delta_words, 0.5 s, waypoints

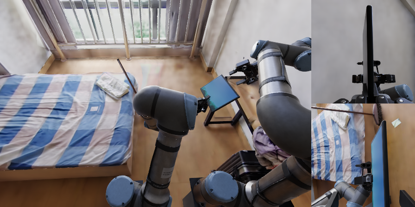R 427 544 624, -71 70 11, 69 71 -10, 87. L 327 678 604, 69 -63 35, -70 -71 9, 9. Camera 769, 1 77 63, 100 -1 0

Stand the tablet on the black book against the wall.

R left 11 down 56 near 4 tipaway 0 open 1 L right 0 tipaway 0 close 9
